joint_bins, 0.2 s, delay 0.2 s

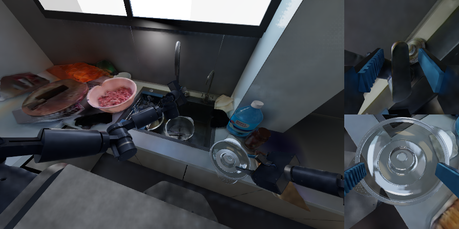R joints 142 -42 16 133 47 -63 -152, 414 -240 102, 34 48 -81, 81 -59 -1, 88. L joints -127 -112 122 -45 46 40 -10, 827 161 109, 88 -7 -46, -40 -63 -67, 43. Torso joints 503. Base. Head 17 50. Camera 149 24 661, 61 20 -77, 30 -95 -1

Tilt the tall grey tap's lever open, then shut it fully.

128 128 128 128 128 128 128 245 128 128 128 129 128 127 128 62 128 128 128 128 128 128
